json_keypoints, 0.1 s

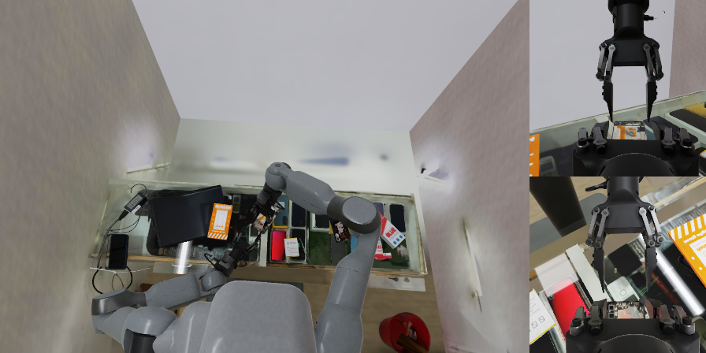R 427 -5 92, -35 20 -91, 50 86 0, 55. L 404 8 88, 85 -49 -19, -50 -86 0, 62. Camera 74 -36 1360, 42 1 -91, 6 -100 1
{"right": {"points": [469.2, -29.7, 201.2, 407.9, -37.5, 91.7, 445.6, 27.0, 91.5]}, "left": {"points": [302.1, 67.1, 110.1, 383.5, -27.5, 87.7, 424.7, 43.4, 87.9]}}

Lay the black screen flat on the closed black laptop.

{"right": {"points": [467.2, -29.3, 199.0, 409.6, -39.6, 87.6, 447.6, 25.6, 87.5]}, "left": {"points": [297.1, 70.9, 120.1, 374.9, -30.1, 97.8, 423.4, 53.6, 97.9]}}
